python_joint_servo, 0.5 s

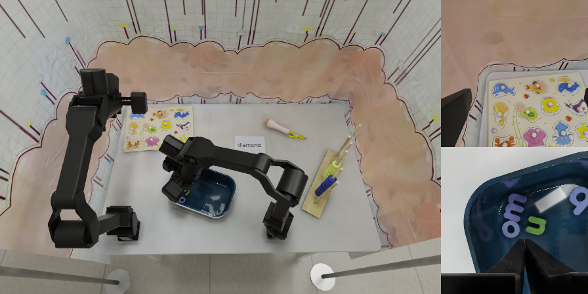R joints 62 95 68 -51 -10 9, 134 62 96, -6 27 -96, 80 -57 -21, 0. L joints -1 69 73 -44 0 1, 348 246 290, 77 -1 -64, -2 -100 -1, 86. Camera -189 -41 954, 48 -2 -88, -2 -100 2
right.servo_j([1.075, 1.651, 1.194, -0.895, -0.179, 0.163])
right.gripper.move(0.000)
left.servo_j([-0.013, 1.202, 1.281, -0.776, -0.007, 0.016])
left.gripper.move(0.086)

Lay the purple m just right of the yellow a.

right.servo_j([1.157, 1.806, 1.091, -0.570, -0.134, 0.247])
